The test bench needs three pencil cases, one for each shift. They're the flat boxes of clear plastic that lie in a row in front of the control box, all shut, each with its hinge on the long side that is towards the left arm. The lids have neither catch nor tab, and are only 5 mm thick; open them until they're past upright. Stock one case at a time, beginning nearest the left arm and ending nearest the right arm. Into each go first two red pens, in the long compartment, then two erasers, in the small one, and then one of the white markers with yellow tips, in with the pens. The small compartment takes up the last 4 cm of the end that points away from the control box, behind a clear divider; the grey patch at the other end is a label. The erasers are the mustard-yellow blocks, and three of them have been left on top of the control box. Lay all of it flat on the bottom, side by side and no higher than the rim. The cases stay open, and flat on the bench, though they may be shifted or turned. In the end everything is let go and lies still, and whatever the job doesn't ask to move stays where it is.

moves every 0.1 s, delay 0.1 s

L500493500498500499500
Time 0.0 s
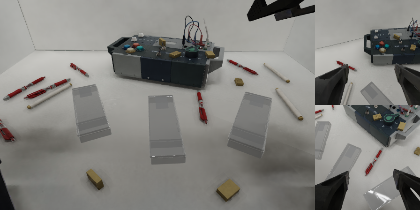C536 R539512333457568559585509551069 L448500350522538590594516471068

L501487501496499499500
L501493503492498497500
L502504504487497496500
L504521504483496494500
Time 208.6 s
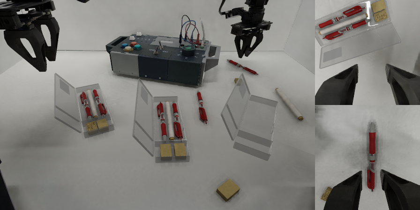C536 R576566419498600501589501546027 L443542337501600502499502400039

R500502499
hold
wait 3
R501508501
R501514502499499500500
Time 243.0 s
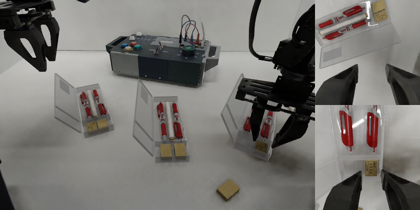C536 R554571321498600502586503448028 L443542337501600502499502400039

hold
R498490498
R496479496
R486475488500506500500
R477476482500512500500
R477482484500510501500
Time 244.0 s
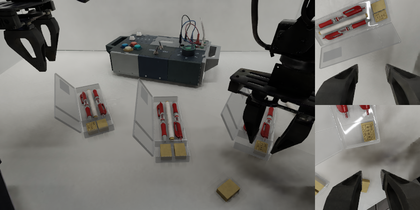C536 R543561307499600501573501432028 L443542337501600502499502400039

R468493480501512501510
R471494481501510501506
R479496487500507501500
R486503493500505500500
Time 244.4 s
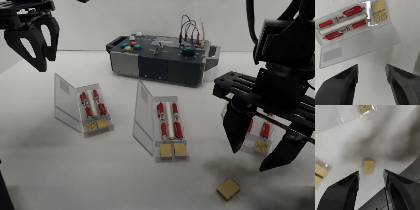C536 R535560300499600502564502423037 L443542337501600502499502400039

R489509498500505500500
R490511499501504501500
R491509500501503501500
R493508500
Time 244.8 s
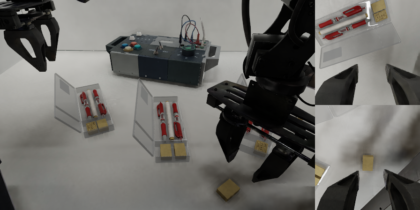C536 R534563298500600502560502420037 L443542337501600502499502400039

R494507500500502501500
R494507500500503501500
R495507499500503500500
R496506499
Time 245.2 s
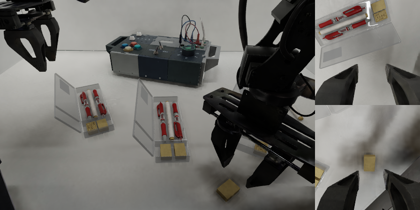C536 R533566298499600502558502419037 L443542337501600502499502400039

R496503500
R496501501
R497500501
R496499501
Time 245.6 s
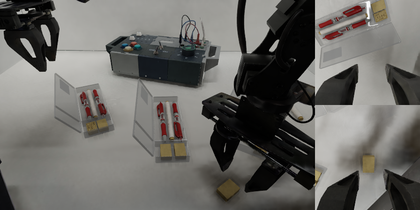C536 R533567297500600502558502418037 L443542337501600502499502400039

R497499501
R497499501
R497499501
R497499501
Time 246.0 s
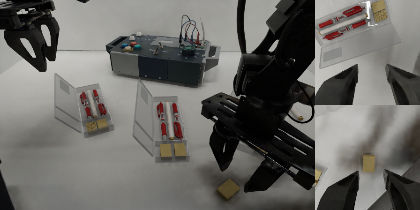C536 R532567297500600502558502418037 L443542337501600502499502400039

R498499501
hold
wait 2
R500507500
R500513500
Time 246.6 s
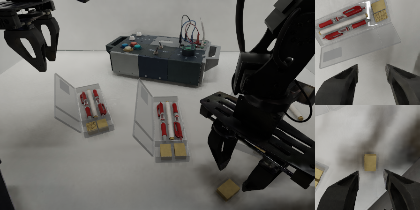C536 R532568297500600502557502418037 L443542337501600502499502400039

R499515500500501501500
R500513500
R502509500
R504508499
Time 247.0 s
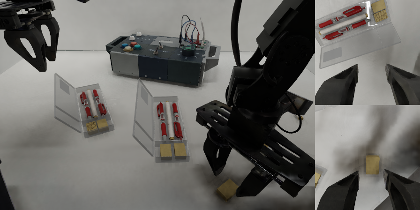C536 R530572298498600502557503418037 L443542337501600502499502400039

R505508499
R505509499
R506509499
R506507499
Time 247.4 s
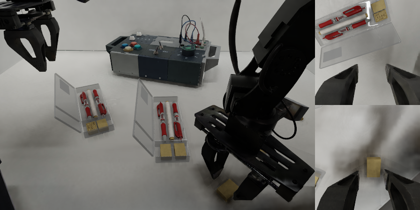C536 R530574298498600502557503418037 L443542337501600502499502400039

R506506499
R506504499
R506502499
R506501499
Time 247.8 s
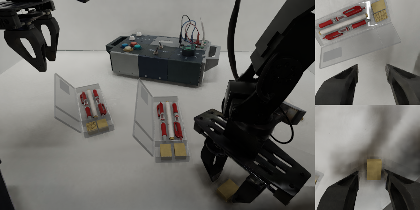C536 R530576298498600502557503418037 L443542337501600502499502400039

R506501499
R506501499
R504501499
R502500500
hold
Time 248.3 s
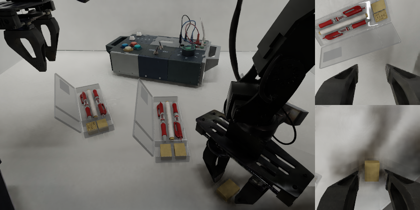C536 R531576297498600502557503418037 L443542337501600502499502400039

hold
hold
hold
hold
R500500500500500500462
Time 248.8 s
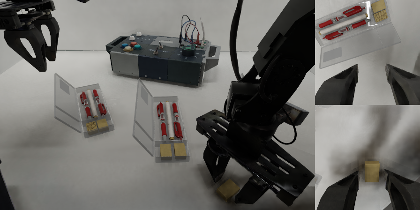C536 R531576297499600502557503418037 L443542337501600502499502400039

R500500500500500500462
R500500500500500500476
R500500500500500500479
R500500500500500500479
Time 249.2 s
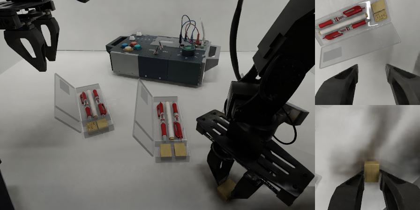C536 R531576297499600502557503418021 L443542337501600502499502400039

R500500500500500500479
R502493501
R503485502
R508478510500495500490
R513476517500490500490
R518480526500488500490
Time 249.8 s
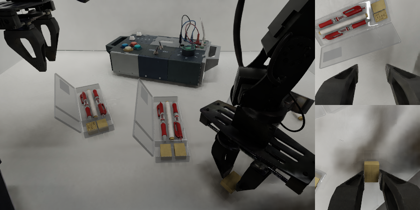C536 R534570301498600502562503422021 L443542337501600502499502400039

R521486531500487500490
R522490531500488500490
R522492531500488500490
R520493530501488500490
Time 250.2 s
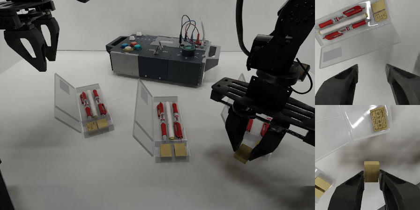C536 R540566310499600502573502432021 L443542337501600502499502400039

R516493528501489500490
R510493524501491501490
R505500520501493501490
R502505517502495501490
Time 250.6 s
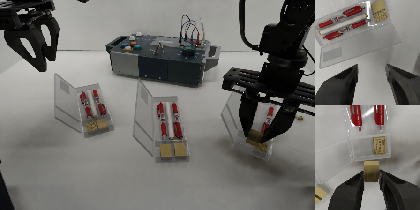C536 R547565318499600501582501442021 L443542337501600502499502400039

R500508514502496501490
R499507512501496501490
R499506511501496501490
R499506510501497501490
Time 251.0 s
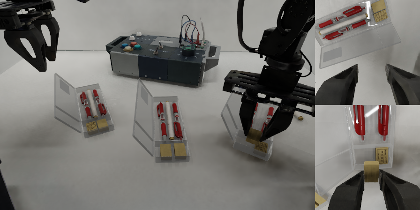C536 R548567321499600501584501446021 L443542337501600502499502400039

R499506510501497501490
R499506510501497501490
R498504509
R497501508
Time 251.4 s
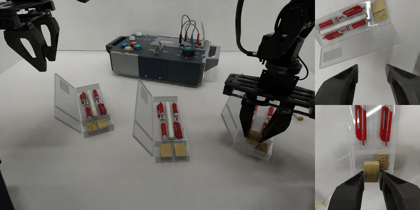C536 R549570322499600500586501449021 L443542337501600502499502400039

R496500507
R496499507
R496499506
R496499506
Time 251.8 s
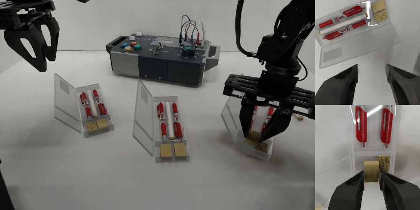C536 R548570323498600501586502449021 L443542337501600502499502400039

R497499504
R498500503
hold
hold
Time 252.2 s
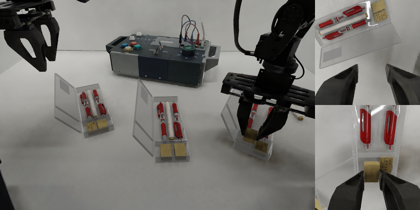C536 R548570324498600501586502449021 L443542337501600502499502400039

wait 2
R499502501
R498505501500499500490
R498504501
R499503500
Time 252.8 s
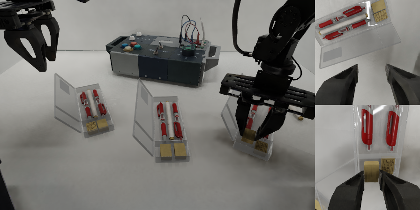C536 R547571324498600501586503449021 L443542337501600502499502400039

hold
hold
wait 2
R500500500500499500514
R500500500500499500507
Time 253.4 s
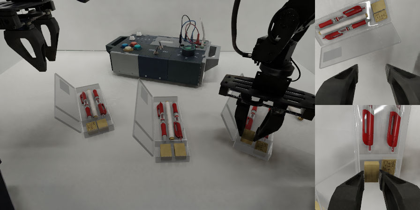C536 R547571324498600502586503450022 L443542337501600502499502400039

R500500500500500500505
hold
hold
hold
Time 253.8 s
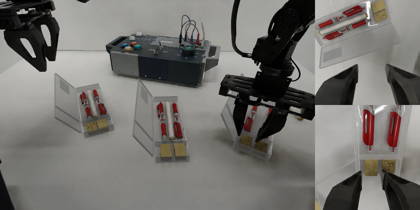C536 R547571324498600502587503450028 L443542337501600502499502400039

hold
R502490502
R505479504
R514476513501496500500
R524479521501493500500
R525485522501494500500
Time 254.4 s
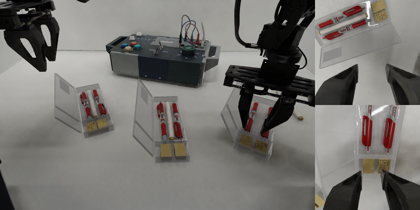C536 R551565328498600501590502456028 L443542337501600502499502400039

R527489523501495500500
R528493525500494501500
R530494527501494501500
R532495527500495500500
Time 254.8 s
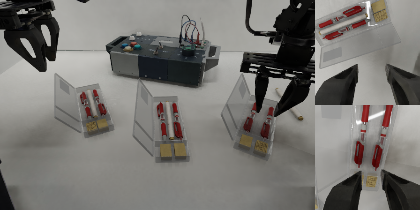C536 R559562335498600502593502463028 L443542337501600502499502400039

R532495527500494500500
R531495527500494500500
R532495527500494500500
R532495527500494500500
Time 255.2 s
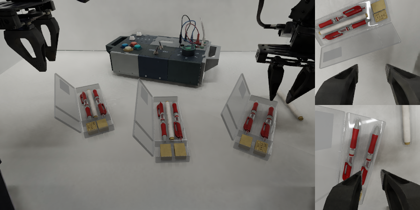C536 R571561345498600501596502473028 L443542337501600502499502400039

R531495527501494501500
R532496527501494501500
R532496527500493500500
R529496526500494500500
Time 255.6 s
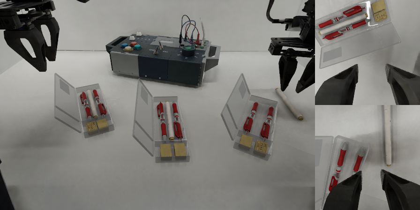C536 R580560353498600501598502481028 L443542337501600502499502400039

R520497519501496500500
R513504513501497500500
R508511509
R507513508501498500500
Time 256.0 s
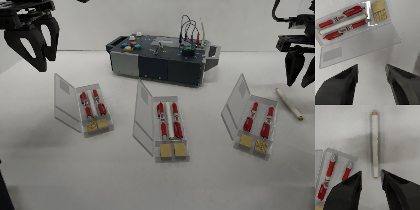C536 R587562359498600500599502487028 L443542337501600502499502400039

R507510507501498500500
R506508507
R505506506501499500500
R504505505
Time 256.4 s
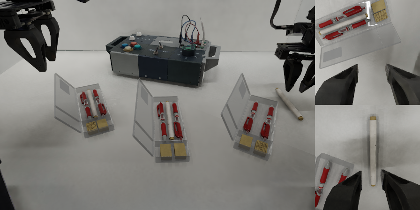C536 R588566360498600500599502490028 L443542337501600502499502400039

R504505505502498500500
R504505506
R504503505
R503501504
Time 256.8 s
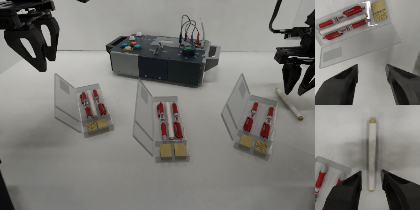C536 R589568361498600500600502492028 L443542337501600502499502400039

R502498504
R501497503
R501497503
R501497503
R501497503
R501498502
R501498502
R500498501
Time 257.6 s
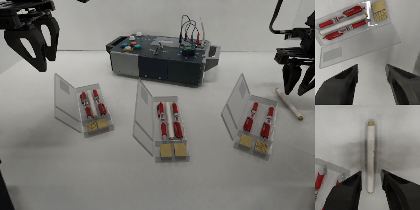C536 R590569361498600501600502492028 L443542337501600502499502400039

R500498501
R500498501
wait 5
R500507500
R500513501
R500517500
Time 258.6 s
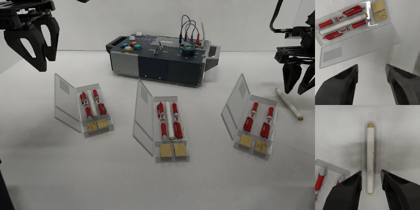C536 R590568362498600502600502492028 L443542337501600502499502400039

R500517499
R500513498
R500512498
R500512498
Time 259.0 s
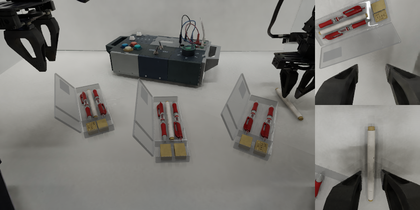C536 R590572363498600503600502492028 L443542337501600502499502400039

R500513497
R500513497
R500511496
R500510496
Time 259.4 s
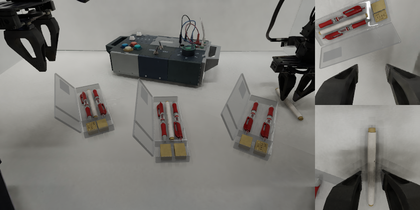C536 R590575363498600503600502492028 L443542337501600502499502400039

R500508496
R500507496
R500505496
R500505496
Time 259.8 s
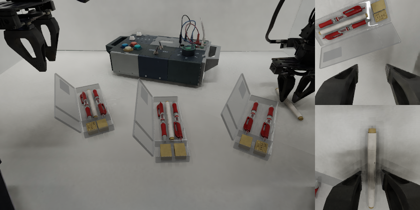C536 R590576363498600503600502492028 L443542337501600502499502400039

R500505496
R500505496
R500504497
R500503498
R500501498
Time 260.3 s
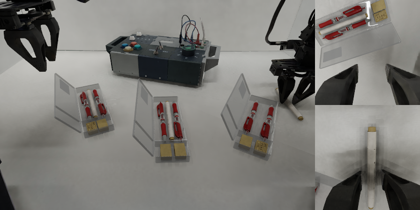C536 R590577362498600502600502492028 L443542337501600502499502400039

R500501499
hold
R500500499499500500472
R500500499499500500472
R499500500500500500485
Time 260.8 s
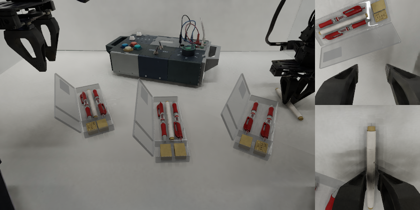C536 R590577362498600501600502492013 L443542337501600502499502400039

R499500500500500500489
R499500500500500500489
R499500500500500500489
R499493499
R498485498
R495472497500503500490
R491461496501506500490
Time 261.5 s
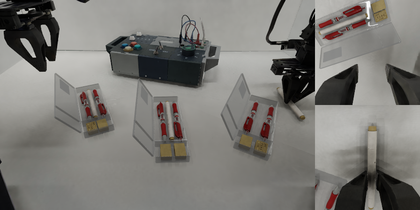C536 R590573361498600500599502490011 L443542337501600502499502400039

R477461488501511500490
R466465480501514500490
R460479476500513500490
R460491476500511500490
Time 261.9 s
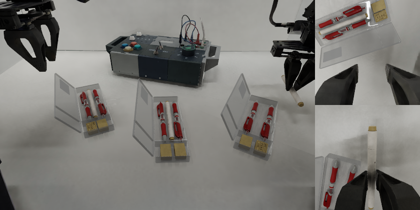C536 R582562357498600501596502473011 L443542337501600502499502400039

R467499478500509500490
R468504479500509500490
R470506481500510500490
R472506482500508500490
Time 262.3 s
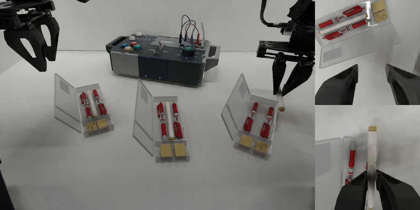C536 R571563350498600501591502459011 L443542337501600502499502400039

R482504488501505500490
R489509492501503500490
R494512495501502500490
R496515494500502500490
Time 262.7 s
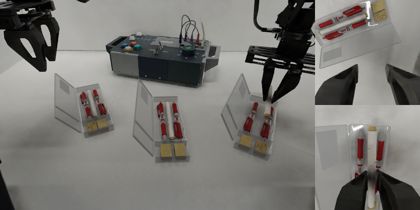C536 R566565347498600503588503453011 L443542337501600502499502400039

R496514494
R497513494499501500490
R497511494
R497511494498501499490
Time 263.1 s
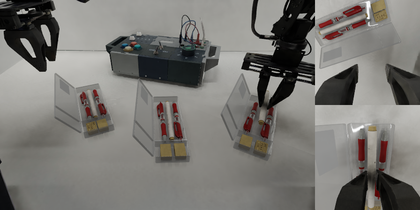C536 R565569347498600503587504451011 L443542337501600502499502400039

R497510494
R497510494499500500490
R498507496
R499504495
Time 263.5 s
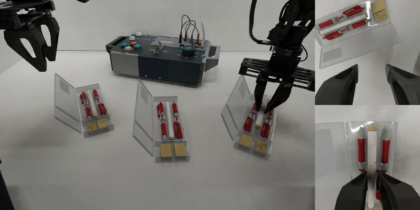C536 R565572346498600503586503449011 L443542337501600502499502400039

R500502495
R500502495
R499502495
R499502496
R500502496
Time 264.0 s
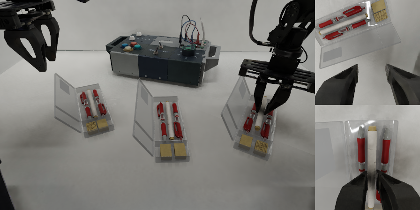C536 R564572346498600503586503449011 L443542337501600502499502400039

R500501497
hold
hold
hold
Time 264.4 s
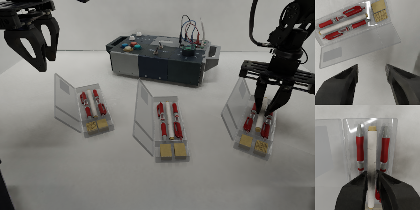C536 R564572345498600502586503449011 L443542337501600502499502400039

R500500500500500500514
R500500500500500500507
R500500500500500500505
hold
hold
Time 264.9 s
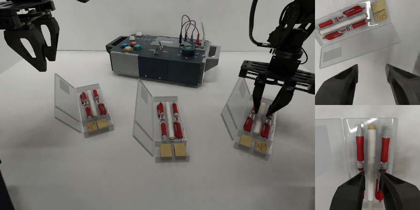C536 R564572345498600502586503449019 L443542337501600502499502400039

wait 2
R500493500
R500485500
R499471501
R499461503
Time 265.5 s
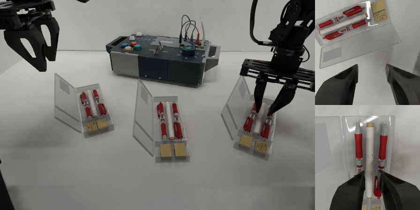C536 R565569344498600501586502449019 L443542337501600502499502400039

R499448504501500500516
R499438506502500500516
R499435507502500500510
R498436506
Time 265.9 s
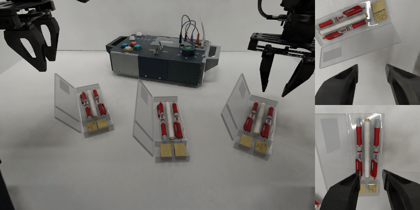C536 R565551344499600500586501449034 L443542337501600502499502400039

R498458506
R499478506
R499490506
R499493506
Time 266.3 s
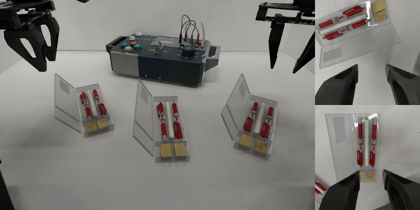C536 R565542343499600500586501449034 L443542337501600502499502400039

R499494507
R499494507
R499495505
R500497503
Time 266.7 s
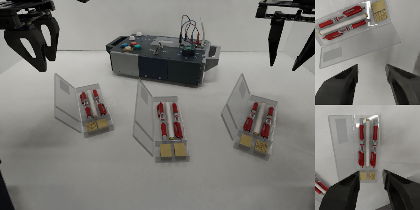C536 R564541345499600501586502449034 L443542337501600502499502400039

R500499502
hold
hold
hold
